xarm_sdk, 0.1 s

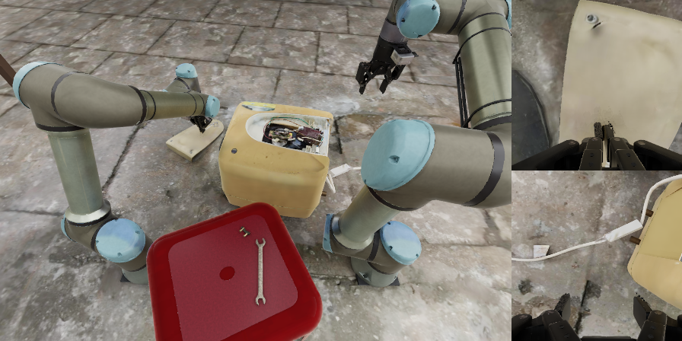R 451 -377 399, -1 0 -100, -17 99 0, 70. L 605 275 78, 4 -1 -100, 39 92 0, 5. Camera -271 1 888, 61 1 -79, 1 -100 -1
right.set_servo_cartesian([450.7, -377.0, 399.2, 179.8, -0.4, -170.4])
right.set_gripper_position(682)
left.set_servo_cartesian([604.8, 274.8, 78.3, 179.7, 2.6, 157.1])
left.set_gripper_position(53)

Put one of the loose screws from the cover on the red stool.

right.set_servo_cartesian([450.6, -376.7, 399.2, 179.8, -0.4, -170.4])
right.set_gripper_position(681)
left.set_servo_cartesian([558.1, 267.8, 123.1, 179.7, 2.6, 152.0])
left.set_gripper_position(0)
